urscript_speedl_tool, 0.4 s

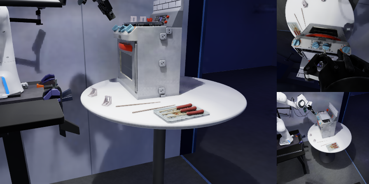R -147 -43 1267, 53 84 11, -37 11 92, 54. Camera 367, 0 29 96, 100 0 0

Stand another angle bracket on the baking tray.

speedl(in_tool([0.110, -0.017, 0.038, -0.01, 0.20, -0.12]), a=5)
rq_move(96)
